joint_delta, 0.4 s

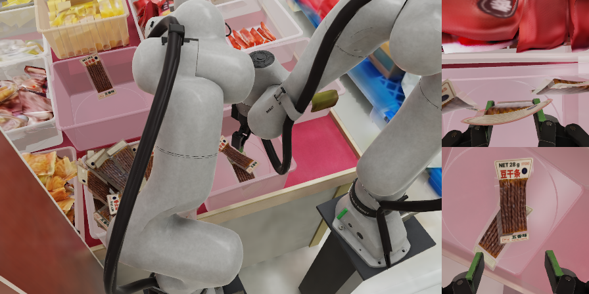R joints 17 -3 15 -160 2 160 3, 332 -64 142, 3 2 -100, 48 -88 0, 76. L joints -38 39 16 -92 -11 150 -12, 716 -36 198, 34 -9 -94, -8 -99 6, 51. Camera -283 304 1113, 53 -24 -82, -41 -91 0

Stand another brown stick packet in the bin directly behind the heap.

R499515499496480513506501 L506502500508512492489461
